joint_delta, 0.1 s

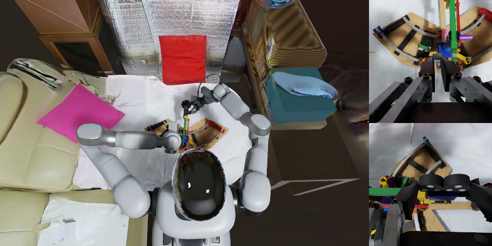R joints 14 69 -62 42 48 -9 -63, 637 11 250, 1 71 -70, 99 -9 -7, 71. L joints -30 -50 77 -128 -138 1 -76, 420 83 304, 50 -5 -86, -9 -100 0, 12. Camera -80 34 1396, 47 -1 -88, -2 -100 -1

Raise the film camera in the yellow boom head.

R500500500500500500500459 L468482531504484478516488
